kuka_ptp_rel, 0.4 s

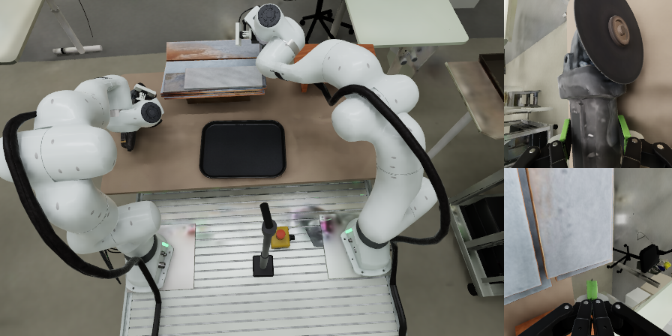R joints 30 27 -4 -87 -25 143 -41, 744 -83 177, 57 -3 -82, 82 -4 57, 0. L joints 16 -4 -11 -147 89 152 -66, 513 501 41, 47 52 -71, 1 -81 -59, 61. Camera -229 18 1069, 42 -1 -91, -6 -100 -2

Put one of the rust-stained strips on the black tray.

R: GRIP(0.0)
L: PTP_REL {A1 0.09, A2 -0.12, A3 -0.05, A4 -0.10, A5 0.71, A6 0.19, A7 -0.48}
L: GRIP(87.6)
